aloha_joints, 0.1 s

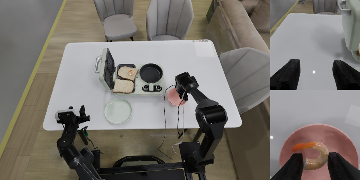R joints 14 108 -79 -14 59 93, 387 -255 87, 13 -19 -97, -96 -28 -8, 31. L joints 48 33 -17 -71 40 82, 226 334 218, 92 9 -37, 10 -100 -1, 43. Camera -84 15 957, 50 2 -87, 1 -100 -2
[0.834, 0.572, -0.292, -1.231, 0.704, 1.423, 0.52, 0.240, 1.879, -1.374, -0.239, 1.035, 1.623, 0.37]

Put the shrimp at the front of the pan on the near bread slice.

[0.834, 0.572, -0.292, -1.231, 0.704, 1.423, 0.51, 0.245, 1.857, -1.382, -0.227, 1.057, 1.608, 0.33]
